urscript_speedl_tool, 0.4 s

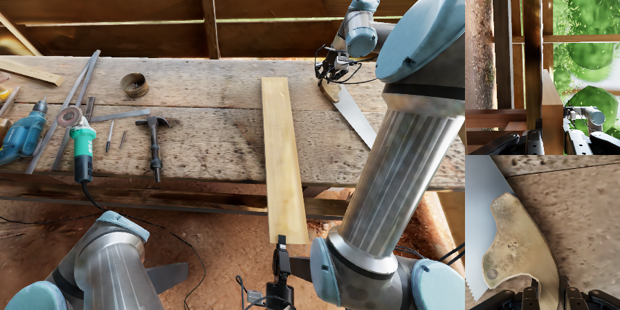R 389 634 672, -2 100 -1, -98 -2 19, 27. L 131 642 32, 13 0 99, 0 -100 0, 24. Camera 652, -2 89 45, 100 3 0

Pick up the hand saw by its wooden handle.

speedl(in_tool([-0.006, -0.013, -0.108, -0.72, 0.34, 0.00]), a=5) # right
rq_move(255) # right
speedl(in_tool([0.000, 0.000, 0.000, 0.00, 0.00, 0.00]), a=5) # left
rq_move(255) # left
